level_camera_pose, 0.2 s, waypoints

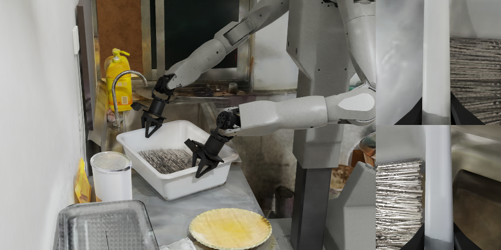R -168 802 1901, -37 84 -39, -48 19 86, 23. L 29 804 1563, -51 85 -12, -50 -18 85, 23. Base. Camera 910, 0 37 93, 100 0 0
R458701725463584461452519586023 L507701641449585488450482585023 B500500500

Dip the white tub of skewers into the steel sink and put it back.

R459698726462583460450518585000 L508697642446583487450481585000 B500501500
